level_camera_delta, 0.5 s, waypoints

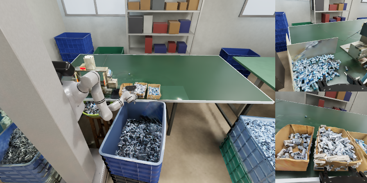R 2 837 1013, 22 61 76, 97 -21 -12, 64. L -908 697 1045, 36 59 72, 90 -2 -44, 64. Camera 876, 0 61 80, 100 0 0

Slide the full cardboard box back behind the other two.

R505490525503498498500
